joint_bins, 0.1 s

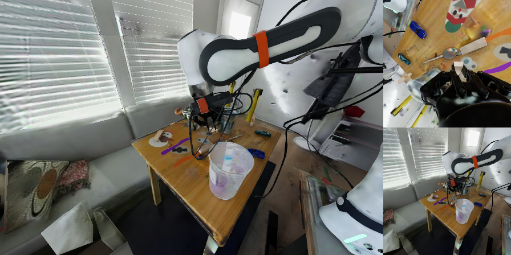R joints -5 17 21 -93 -17 93 68, 570 76 83, -21 -23 -95, 72 63 -31, 25. Camera 392 505 371, 47 -70 -54, -83 -56 1

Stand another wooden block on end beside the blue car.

126 130 129 132 134 119 116 1
